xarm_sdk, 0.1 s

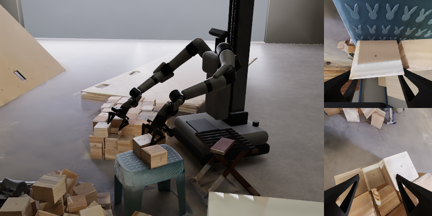R 634 -132 231, 61 23 -76, 61 -75 26, 90. L 572 407 362, 61 17 -78, -22 98 5, 87. Camera 972 1779 1050, -31 -89 -34, -95 33 0
right.set_servo_cartesian([633.7, -131.7, 230.9, 161.0, -36.5, 50.4])
right.set_gripper_position(850)
left.set_servo_cartesian([572.0, 406.7, 362.4, 176.5, 39.0, -169.7])
left.set_gripper_position(826)

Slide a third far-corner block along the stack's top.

right.set_servo_cartesian([658.5, -142.9, 239.3, 159.8, -37.6, 49.5])
left.set_gripper_position(441)
